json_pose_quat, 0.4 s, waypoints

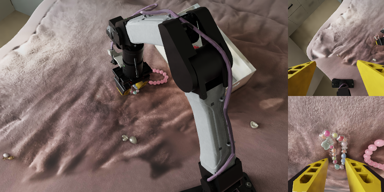R 378 -117 25, 0 4 -100, 26 -96 -4, 38. L 273 275 321, 49 2 -87, 0 -100 -2, 94. Camera -130 5 706, 56 -18 -81, -29 -96 1
{"right": {"position": [0.378, -0.117, 0.025], "rotation": [0.020, -0.991, -0.133, -0.005], "gripper": 0.038}, "left": {"position": [0.273, 0.275, 0.321], "rotation": [0.008, -0.968, 0.000, -0.252], "gripper": 0.094}}

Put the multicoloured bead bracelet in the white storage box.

{"right": {"position": [0.378, -0.121, 0.025], "rotation": [0.013, -0.991, -0.133, -0.005], "gripper": 0.025}}
